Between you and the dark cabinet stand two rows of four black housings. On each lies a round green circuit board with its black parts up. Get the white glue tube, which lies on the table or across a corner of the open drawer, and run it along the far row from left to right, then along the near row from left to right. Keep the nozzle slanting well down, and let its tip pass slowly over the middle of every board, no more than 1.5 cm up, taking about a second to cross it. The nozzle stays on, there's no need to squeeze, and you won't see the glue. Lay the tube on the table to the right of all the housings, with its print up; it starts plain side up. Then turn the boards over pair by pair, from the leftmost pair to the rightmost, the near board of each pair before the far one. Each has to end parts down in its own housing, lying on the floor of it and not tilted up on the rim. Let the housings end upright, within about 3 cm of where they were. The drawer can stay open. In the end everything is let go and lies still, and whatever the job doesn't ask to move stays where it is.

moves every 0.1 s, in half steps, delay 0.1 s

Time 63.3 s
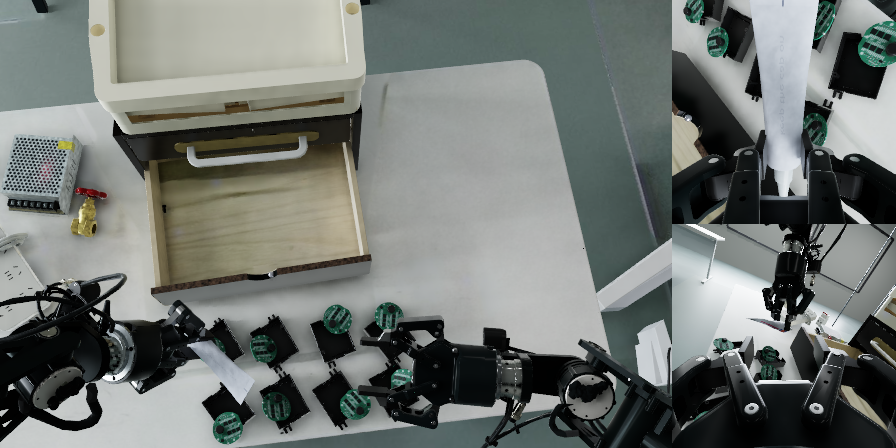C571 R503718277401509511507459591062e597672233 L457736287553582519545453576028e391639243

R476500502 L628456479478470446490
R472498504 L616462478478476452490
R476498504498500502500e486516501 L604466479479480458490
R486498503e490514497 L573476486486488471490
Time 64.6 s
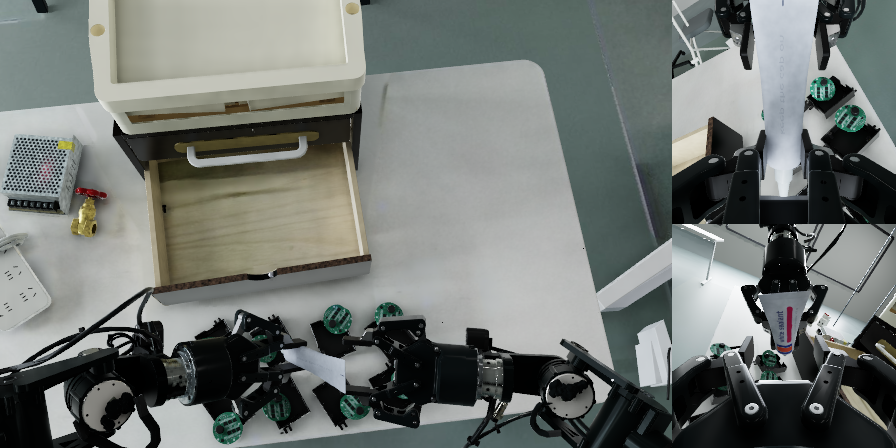C571 R497719278401509511507460592062e594675233 L486726282579557521506459591028e393649243

R457506506
R457502504
R466502503500500502500
R480500502
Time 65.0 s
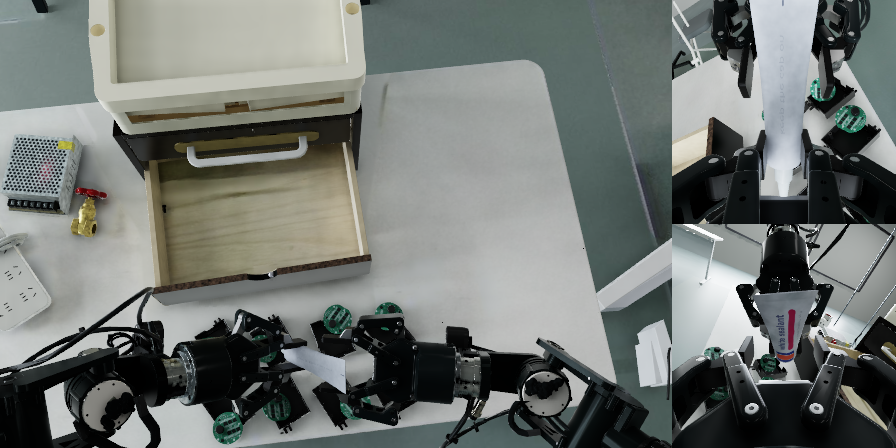C571 R490720279401509512507460592062e591678234 L486726282579557521506459591028e393649243

R492500501
R498500502500500500460
R498500500500500500460
R498500500500500500470
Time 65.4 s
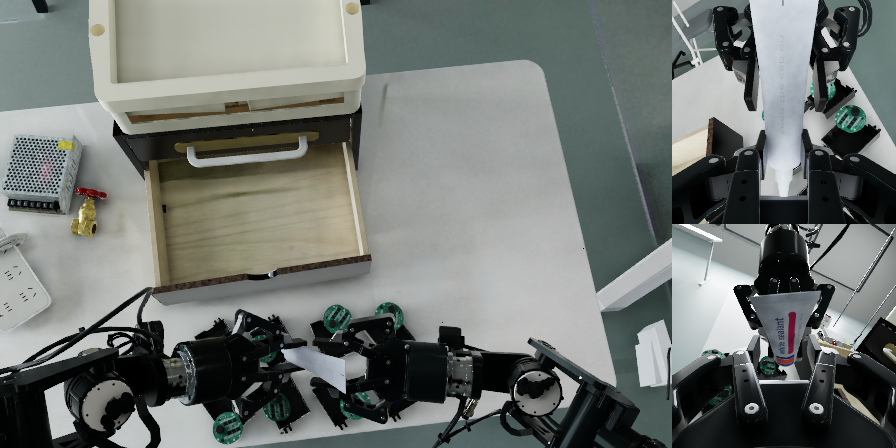C571 R489720279401509512508461592031e590679235 L486726282579557520506459591028e393649243

R500500498500500500489
R500500498500500500489
R500500498500500500489
hold
R500500500
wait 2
L500500500500500500522
